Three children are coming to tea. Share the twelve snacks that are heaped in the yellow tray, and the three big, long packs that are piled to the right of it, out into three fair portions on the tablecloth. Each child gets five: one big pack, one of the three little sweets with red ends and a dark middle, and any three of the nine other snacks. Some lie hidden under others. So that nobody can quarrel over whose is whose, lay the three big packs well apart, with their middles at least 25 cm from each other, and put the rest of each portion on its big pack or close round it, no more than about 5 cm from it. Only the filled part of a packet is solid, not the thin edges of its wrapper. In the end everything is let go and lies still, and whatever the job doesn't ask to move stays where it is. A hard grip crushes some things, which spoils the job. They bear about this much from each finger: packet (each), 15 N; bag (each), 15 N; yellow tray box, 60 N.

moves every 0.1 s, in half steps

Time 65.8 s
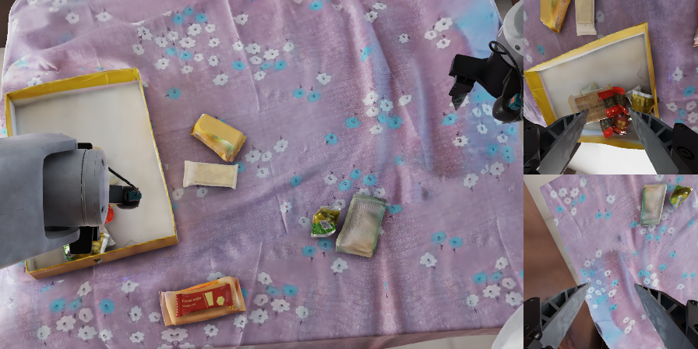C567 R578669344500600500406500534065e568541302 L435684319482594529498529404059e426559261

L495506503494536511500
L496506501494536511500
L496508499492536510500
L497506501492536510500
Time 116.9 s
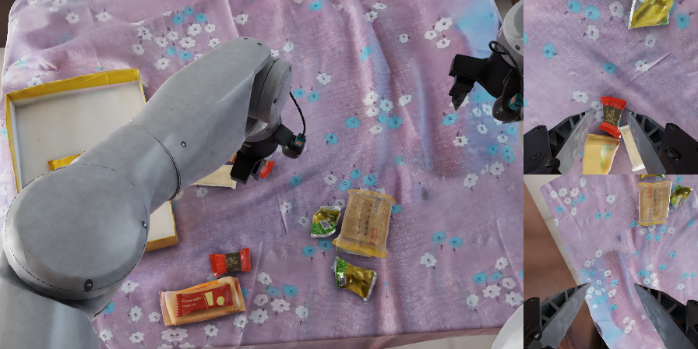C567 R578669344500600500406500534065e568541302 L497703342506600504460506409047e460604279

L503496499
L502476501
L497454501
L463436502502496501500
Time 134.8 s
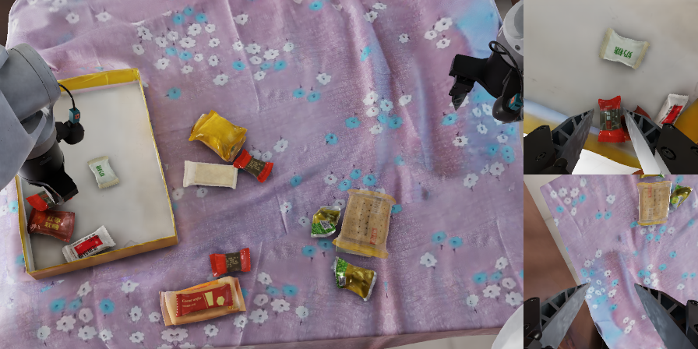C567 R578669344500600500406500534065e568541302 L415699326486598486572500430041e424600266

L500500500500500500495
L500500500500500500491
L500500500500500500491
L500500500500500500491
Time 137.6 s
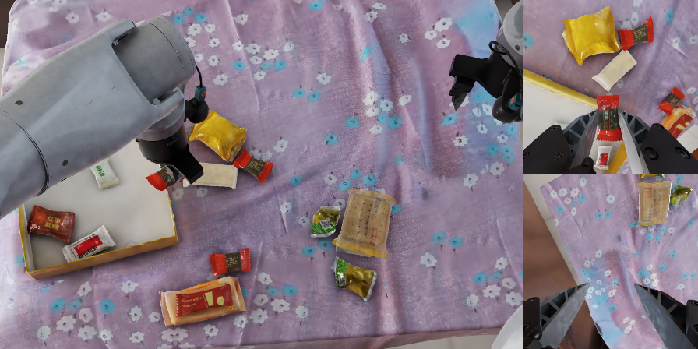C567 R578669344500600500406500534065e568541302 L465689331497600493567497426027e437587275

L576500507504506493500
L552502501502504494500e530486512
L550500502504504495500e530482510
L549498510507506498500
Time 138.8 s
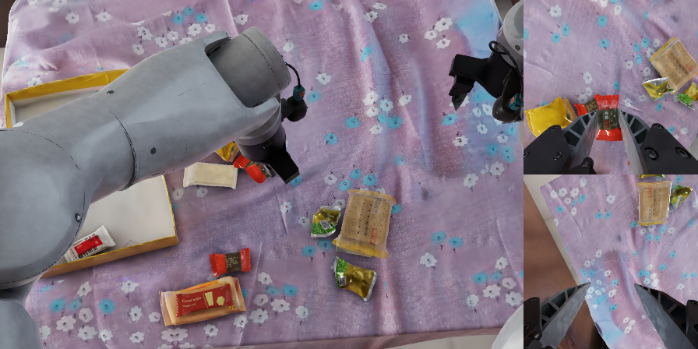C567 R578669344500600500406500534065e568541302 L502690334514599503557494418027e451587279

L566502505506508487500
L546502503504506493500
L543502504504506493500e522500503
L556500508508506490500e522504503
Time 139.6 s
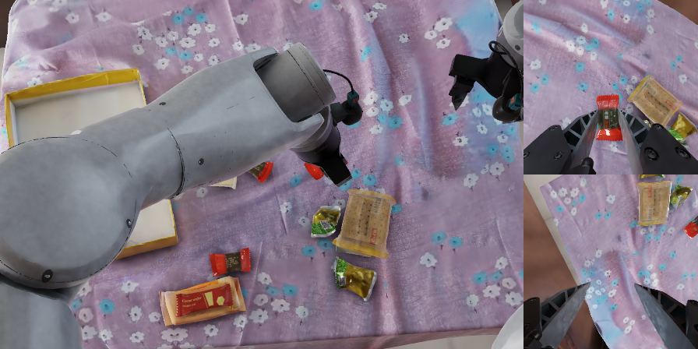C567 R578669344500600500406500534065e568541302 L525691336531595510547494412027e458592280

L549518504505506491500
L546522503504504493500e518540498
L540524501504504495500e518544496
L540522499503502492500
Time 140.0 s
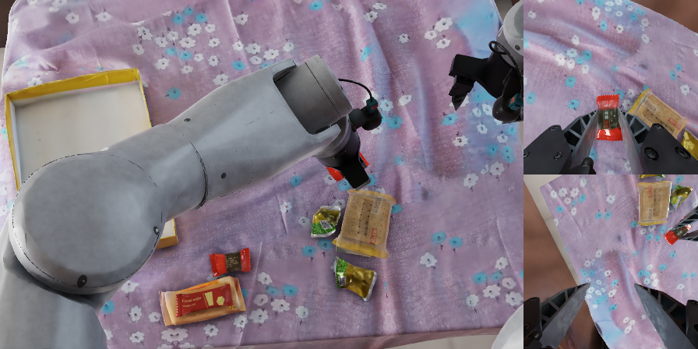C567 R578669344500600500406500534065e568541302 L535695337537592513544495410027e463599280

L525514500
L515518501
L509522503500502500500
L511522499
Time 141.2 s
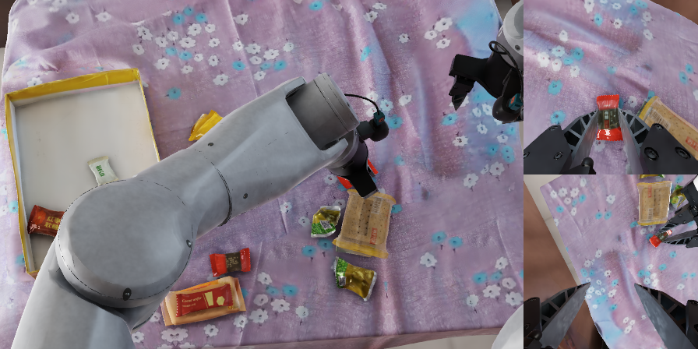C567 R578669344500600500406500534065e568541302 L539703337539591512543494410027e468609278

Le494508498
hold
hold
L496502501
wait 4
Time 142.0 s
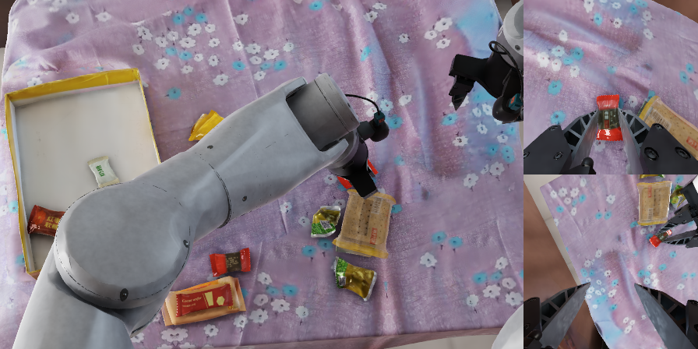C567 R578669344500600500406500534065e568541302 L539704337539591513543494410027e468610278

L500500500500500500527
L500498500500500500527
L500498500500500500517
L502496501
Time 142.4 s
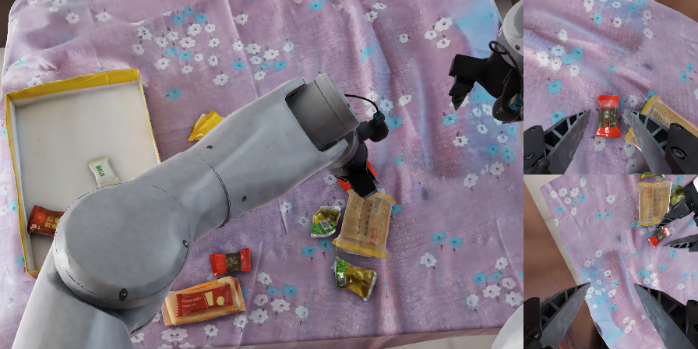C567 R578669344500600500406500534065e568541302 L539704337538591512543494410053e467609278

L502472501
L500450500
L497416503e457464509
L491394503502502501500e451454509
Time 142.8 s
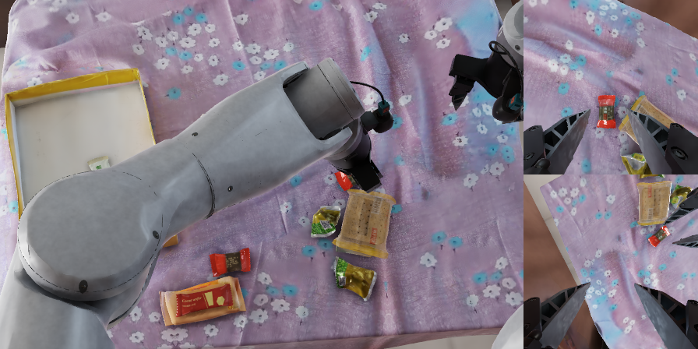C567 R578669344500600500406500534065e568541302 L538695336537592512543494410053e463605279

L470416501
L444452496502504501500
L427472490
L451480496
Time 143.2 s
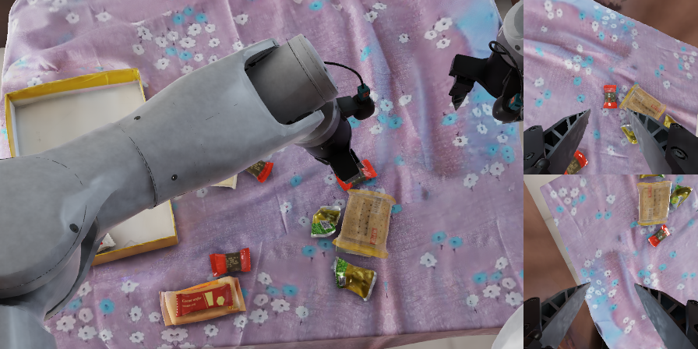C567 R578669344500600500406500534065e568541302 L528683335538592512541495409053e450598278

L451492494501504503500
L441496488501506504500e460466493
L423498491501504504500e453462489
L443498494
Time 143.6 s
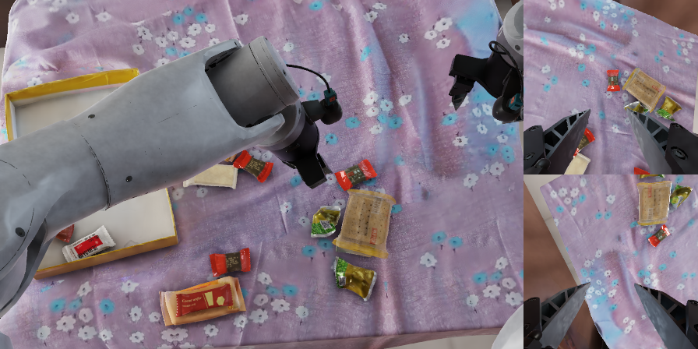C567 R578669344500600500406500534065e568541302 L517682333537593510538495408053e441592277

L446500492501504504500
L439500488501508504500
L423498491500506506500
L443498494
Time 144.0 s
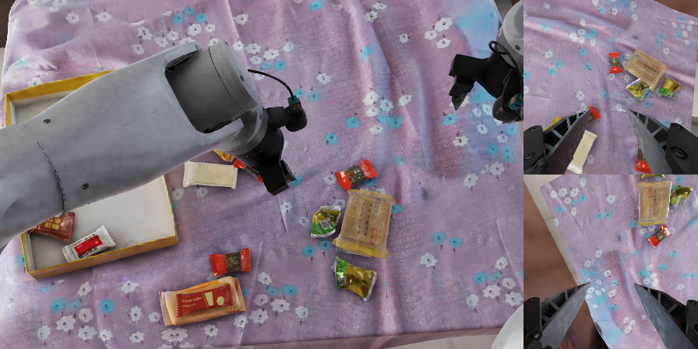C567 R578669344500600500406500534065e568541302 L504682331534594509535496406053e435589274

L447498495501504504500
L439500488501508504500
L423500489500506506500
L446498492
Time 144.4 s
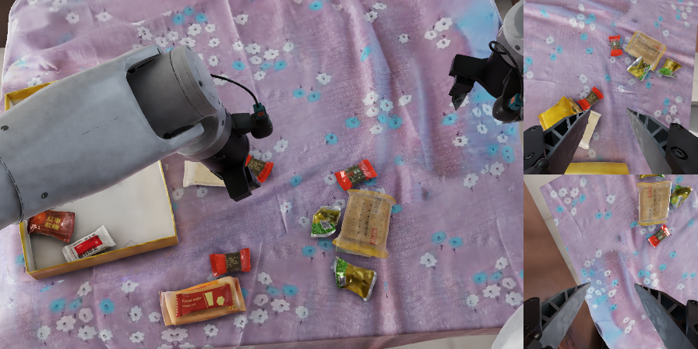C567 R578669344500600500406500534065e568541302 L492683328531595507531497405053e429585271

L448498493501506504500
L438498490500510506500
L425500490499508508500
L425498490500508506500
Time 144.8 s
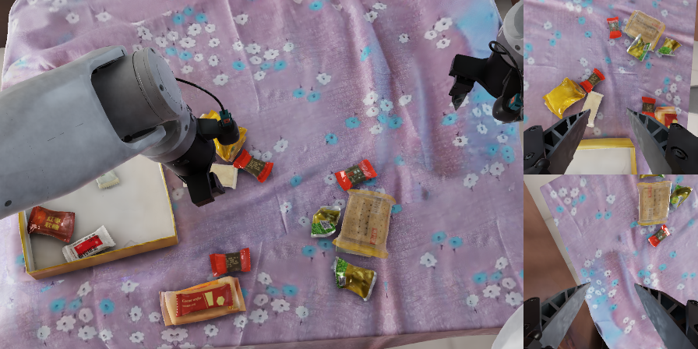C567 R578669344500600500406500534065e568541302 L480683326528596505525498403053e425582268

L426498488499510508500
L434498490499508508500
L436498491499510508500e479494482
L430500489499512508500e477494480
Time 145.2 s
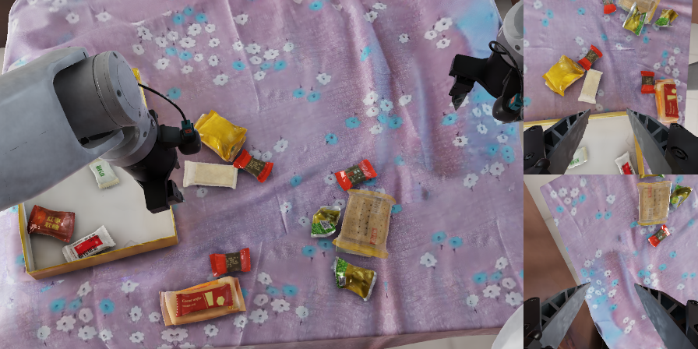C567 R578669344500600500406500534065e568541302 L466683323523597502517498402053e421579264

L448498493501508504500
L444498492500508506500
L434498490499512508500
L451500494499508508500
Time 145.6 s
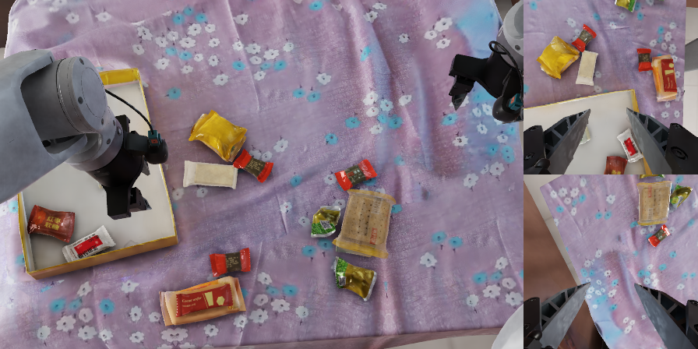C567 R578669344500600500406500534065e568541302 L455683321518598500510498401053e418577262

L451498494501508509500
L442498491501514509500
L432498490499512510500
L434498490499512510500
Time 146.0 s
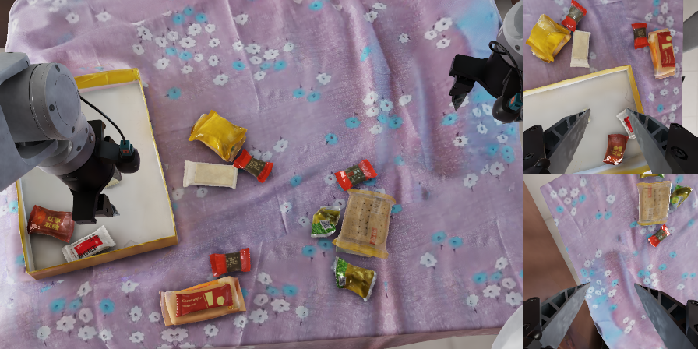C567 R578669344500600500406500534065e568541302 L445683320513599498502498400053e416576260

L437498492499512510500
L440498490499510510500
L443498494501510509500e484500484
L448498493502510507500e484502484
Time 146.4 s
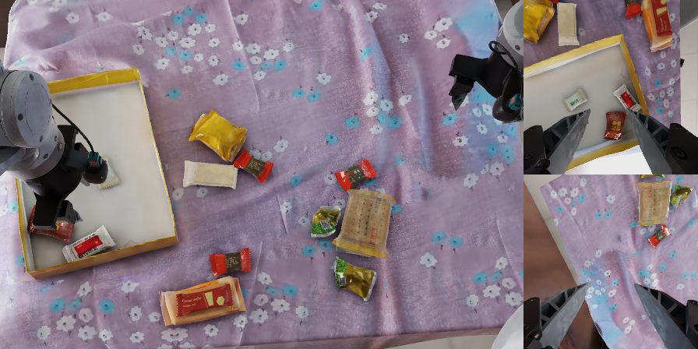C567 R578669344500600500406500534065e568541302 L431683318505600497493498400053e414574257

L454498493501508504500
L456500492498508506500
L472498497
L475498498499502502500
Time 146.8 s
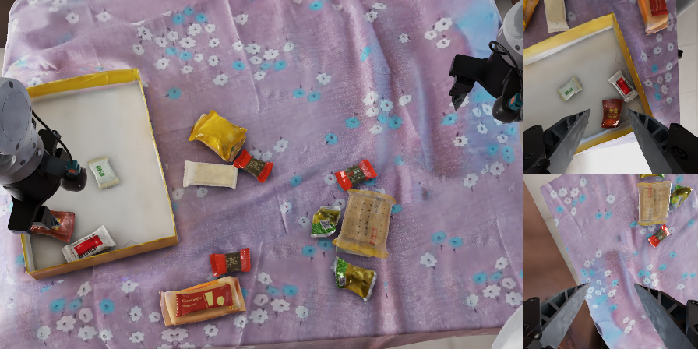C567 R578669344500600500406500534065e568541302 L424683316502600496488497401053e413574256

L473498497501502503500
L473498497501502504500
L485498499
L487498500
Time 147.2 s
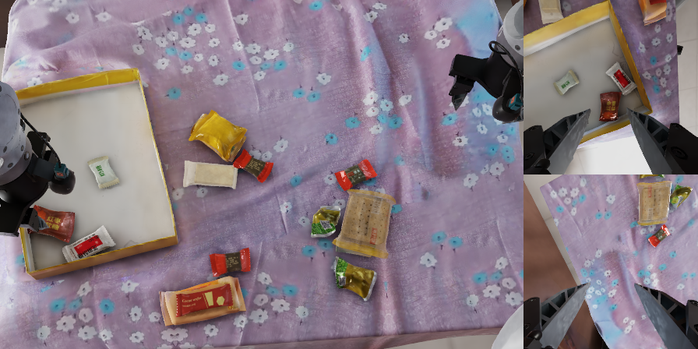C567 R578669344500600500406500534065e568541302 L421683316500600496487496401053e412574255

L485498499
L482498498
L484498499
L484498499500502500500
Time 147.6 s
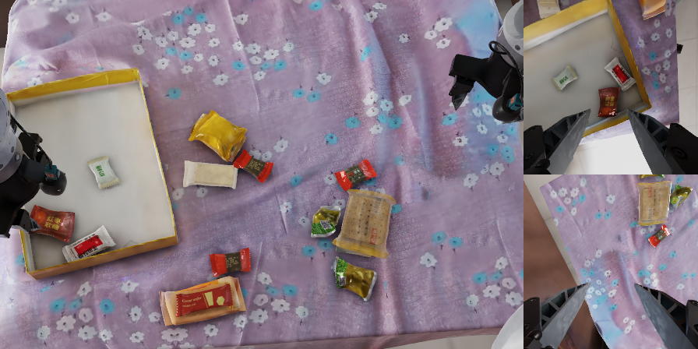C567 R578669344500600500406500534065e568541302 L418683315500600496486496401053e412574254

L490498499
L494498500
hold
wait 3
L499512502500506500506
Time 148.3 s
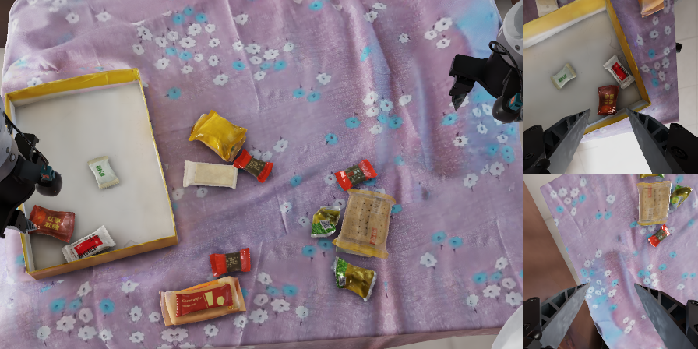C567 R578669344500600500406500534065e568541302 L417683315500600497485497401054e411575254

L501526503500512500506
L505540497499512502500
L505542497497510501500
L505540497
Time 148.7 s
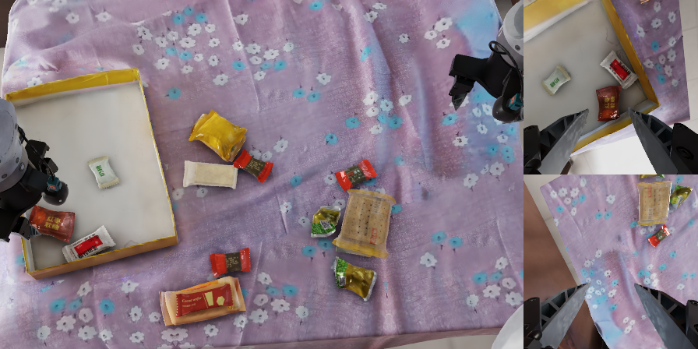C567 R578669344500600500406500534065e568541302 L417690315499600496478496403058e413578256

L504538499
L505526497
L503522497
L503520499
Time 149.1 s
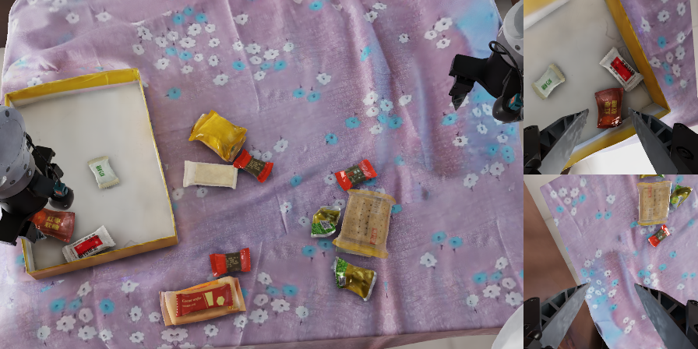C567 R578669344500600500406500534065e568541302 L417695315499600496478496403058e413581258

L503522497
L503516499
L503514499
L503514499
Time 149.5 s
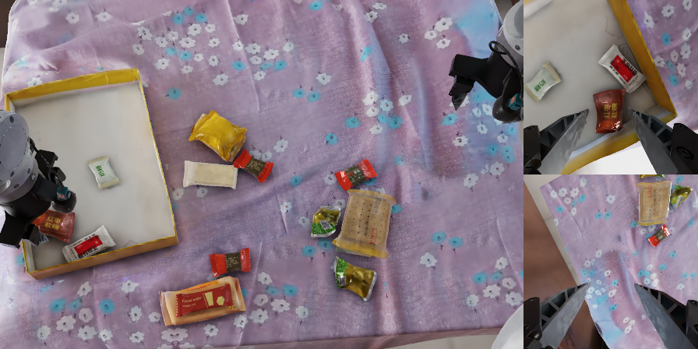C567 R578669344500600500406500534065e568541302 L417697315499600496478496403058e414583258

L503518497
L503518497
L505512497
L504506499
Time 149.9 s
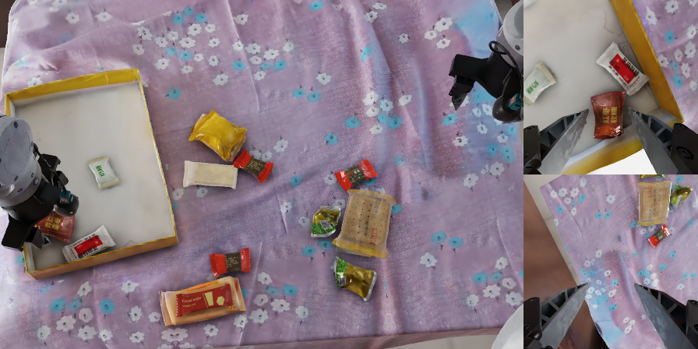C567 R578669344500600500406500534065e568541302 L417700315499600496478496403058e414584259

L502504501
L502504501
L504502499
L504502499
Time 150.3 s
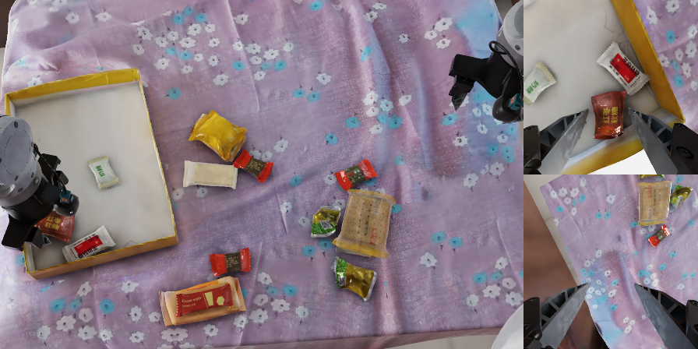C567 R578669344500600500406500534065e568541302 L417700315499600496478496403058e414585259

hold
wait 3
L500500500500500500495
L500500500500500500495
L500500500500500500491
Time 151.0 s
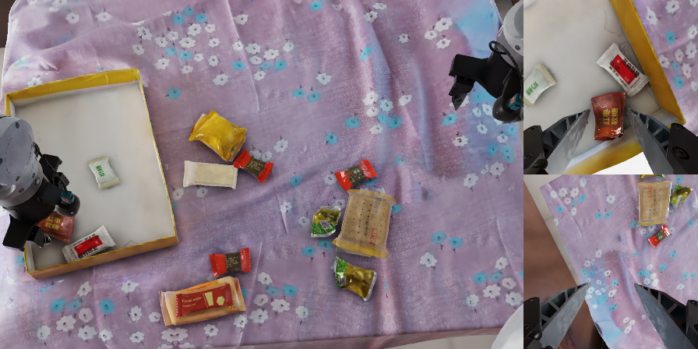C567 R578669344500600500406500534065e568541302 L417700315499600496477496403054e414585259

L500500500500500500491
L500500500500500500491
L500500500500500500491
L500500500500500500491
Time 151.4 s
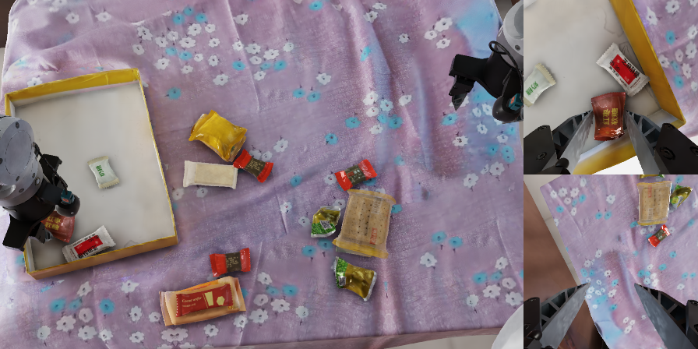C567 R578669344500600500406500534065e568541302 L417700315499600496477496403041e414585259

L500500500500500500491
L500500500500500500491
L500500500500500500495
L500500500500500500495
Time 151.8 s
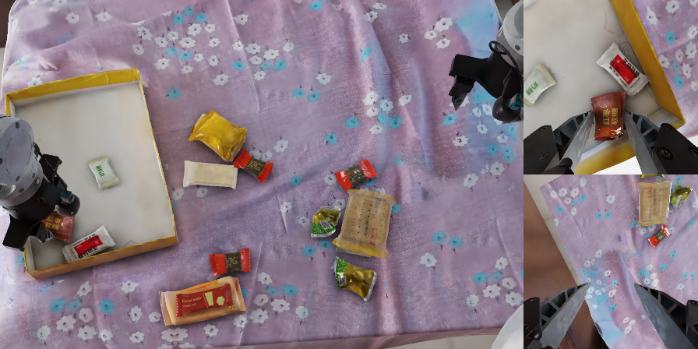C567 R578669344500600500406500534065e568541302 L417700315499600496477496403040e414584259

L506478502500500500495
L509456503500500500506
L509420505503498499500
L508396503
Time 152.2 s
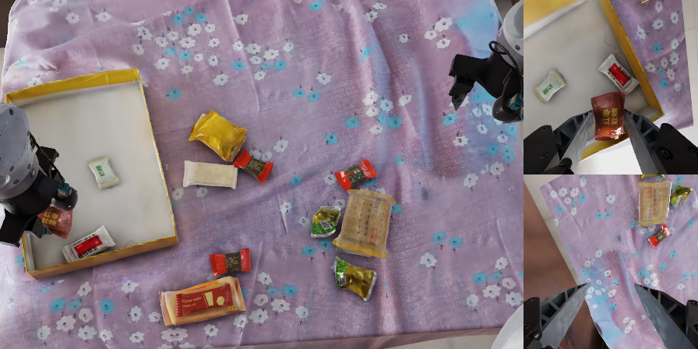C567 R578669344500600500406500534065e568541302 L419690314499600495478495403040e413578257

L522414484504496499500
L538444468504494499500
L541468461501496498500
L541480461501494498500e482488471
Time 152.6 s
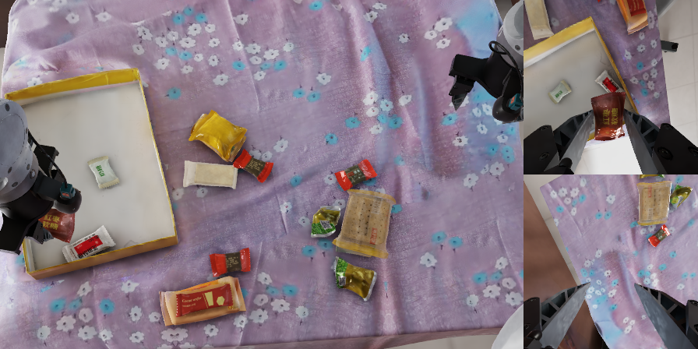C567 R578669344500600500406500534065e568541302 L424680309499600496481496402040e410570251

L549490455501490498500e479494468
L539494465501492496500
L539494465501492496500
L544496456503488499500
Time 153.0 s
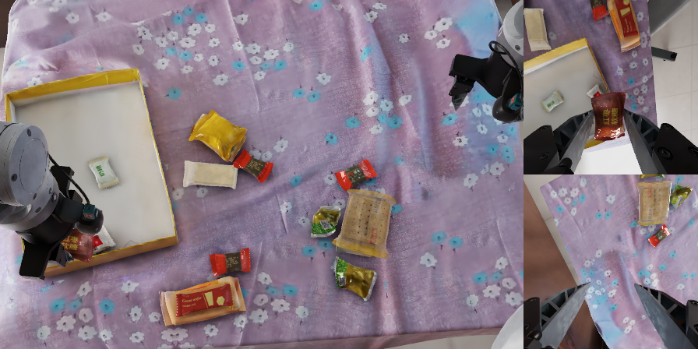C567 R578669344500600500406500534065e568541302 L434679300500600497489497401040e407569246

L534496469501494498500
L533500471501492496500
L539504465503486497500
L548512453501484496500
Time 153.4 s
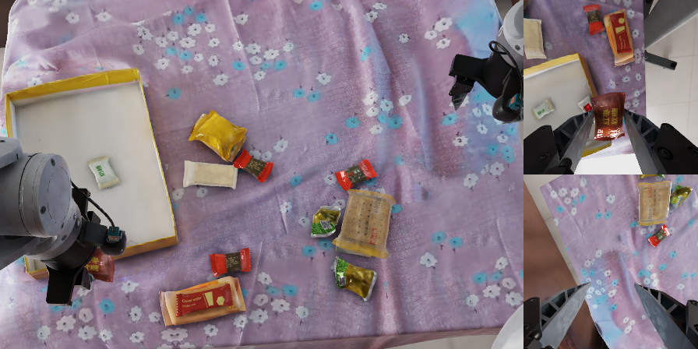C567 R578669344500600500406500534065e568541302 L441680293502600499498499400040e405570243

L544516456501484496500
L541524461499486496500
L537530464499486496500
L532534468501486496500
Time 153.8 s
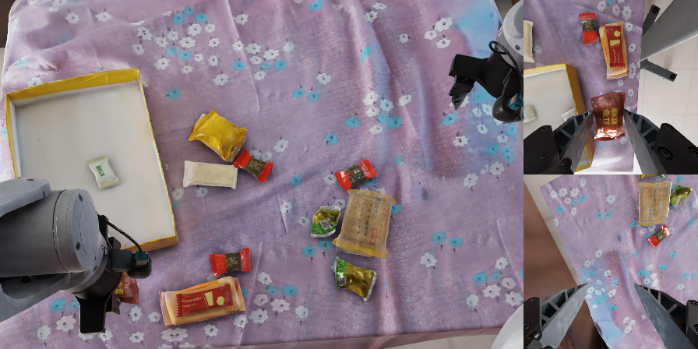C567 R578669344500600500406500534065e568541302 L448685286503600500509500400040e403574242

L529536472501488498500
L525536475499490497500
L524534479499492497500
L515520486499494497500
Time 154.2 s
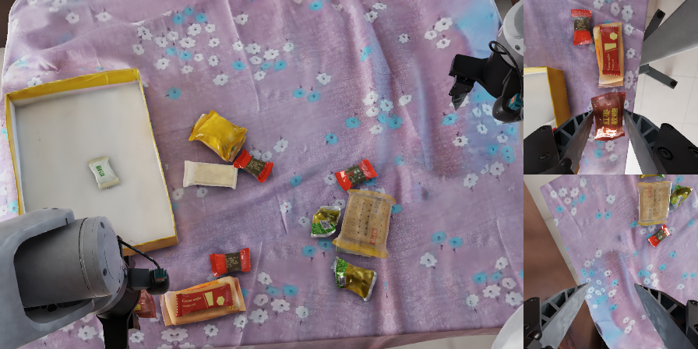C567 R578669344500600500406500534065e568541302 L452692282504600501515501401040e402580242

L512518489
L508520496
L506522494500498500500
L503514497
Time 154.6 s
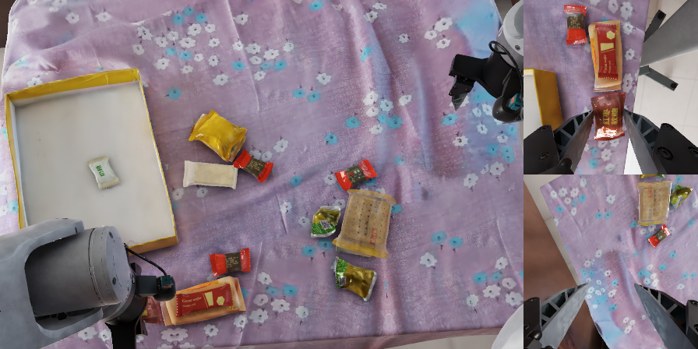C567 R578669344500600500406500534065e568541302 L454696281504600501517500401040e402584243

L503510497
L502512501e506494513
L500514500e509492516
L496514501
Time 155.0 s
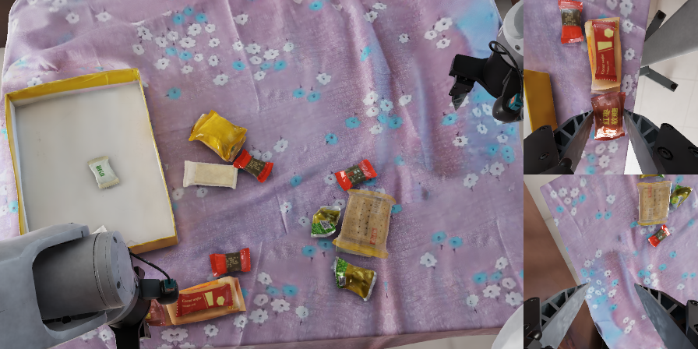C567 R578669344500600500406500534065e568541302 L454699280505600501517500401040e403584245

L497512503
L500508500
hold
hold
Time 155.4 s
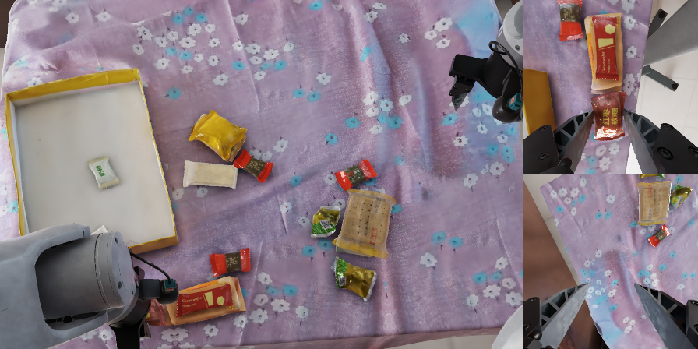C567 R578669344500600500406500534065e568541302 L454700280504600501517500401040e404584246

hold
L500500500501498498514
L500500500501498498513
L500498500498500499508
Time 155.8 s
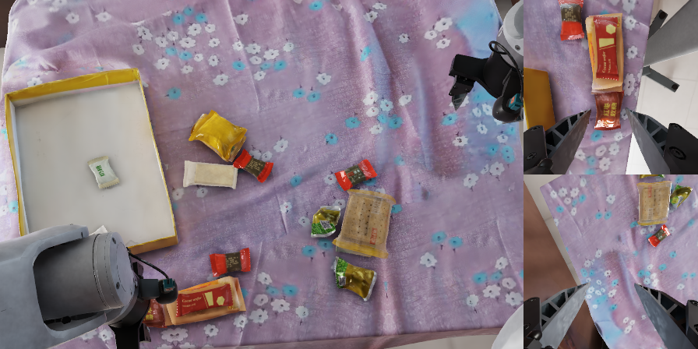C567 R578669344500600500406500534065e568541302 L454700281505600501518501402051e403585245

L502496501
L499474502500502500500
L499454504500504500500
L490452530502512501500e512446508
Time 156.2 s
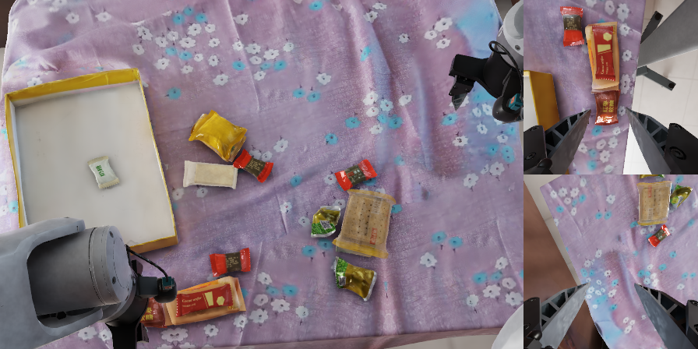C567 R578669344500600500406500534065e568541302 L454695281506600500514499401052e404580245

L479460556501520503500e524448523
L474470559503518505500
L477482562503518503500
L476490566499522502500
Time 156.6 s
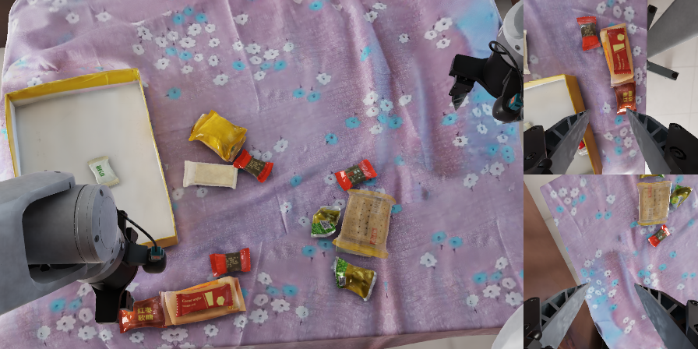C567 R578669344500600500406500534065e568541302 L451690290505600499502499400052e408574249

L476492559501518503500
L476494559501522503500
L476496564499530504500
L481498551501520504500
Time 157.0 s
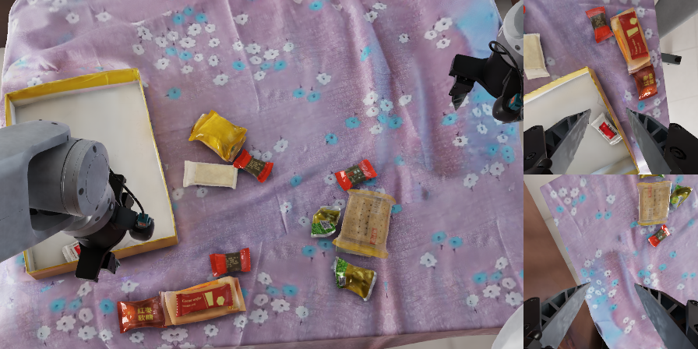C567 R578669344500600500406500534065e568541302 L446689304503600498482499402052e414573256

L483500549501522503500
L479500556499532502500
L473500567499534504500
L476502564499536504500
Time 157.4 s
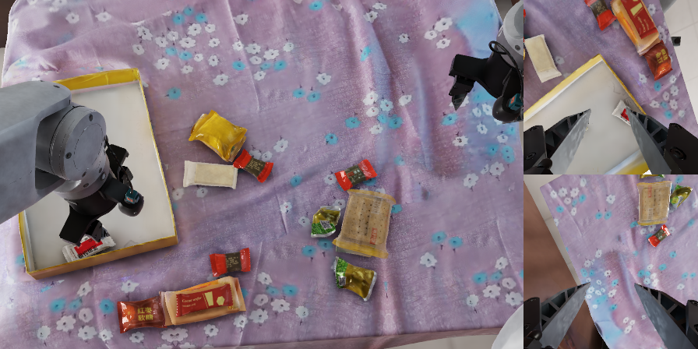C567 R578669344500600500406500534065e568541302 L443689315502600497460498408052e419574262

L478504560499536504500
L479506556499536504500
L478510552501536504500e522534522
L479512550501534504500e522536522
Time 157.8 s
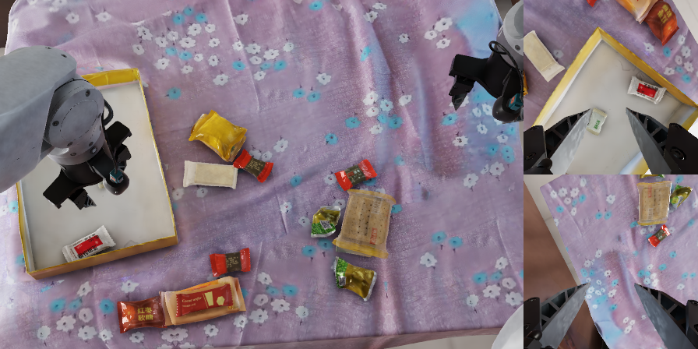C567 R578669344500600500406500534065e568541302 L438690325498600497439497421052e424579267

L485518544499532502500
L486520542499534502500
L483524537499532504500
L485524533499528504500
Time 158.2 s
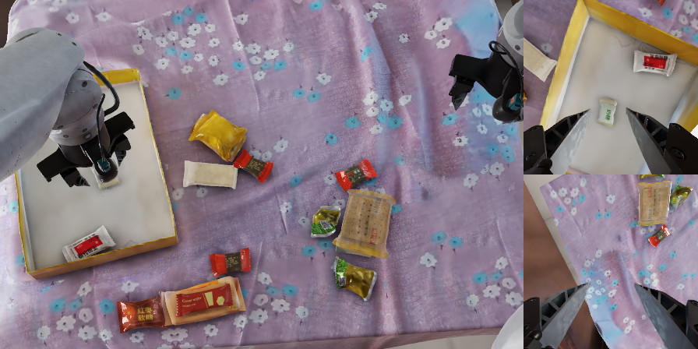C567 R578669344500600500406500534065e568541302 L436693334496600497422495438052e430585271

L492516518499516502500
L494518511499512502500
L493520508499516502500
L496522507499516502500
